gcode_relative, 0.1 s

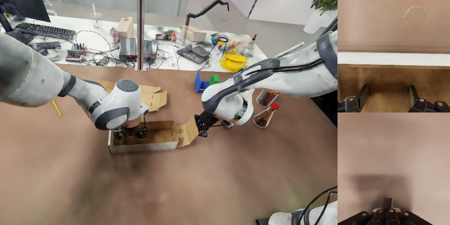R 422 -242 44, -4 36 -93, -100 -6 2, 1. L 405 50 9, -1 1 -100, 6 -100 -1, 70. Camera 3 2 717, 63 -16 -76, -9 -99 13

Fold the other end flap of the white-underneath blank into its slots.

T1 G91 G1 X0.0 Y0.0 Z0.0 A0.0 B0.0 C0.0 S2.0
T2 G91 G1 X0.0 Y0.0 Z0.0 A0.0 B0.0 C0.0 S70.0
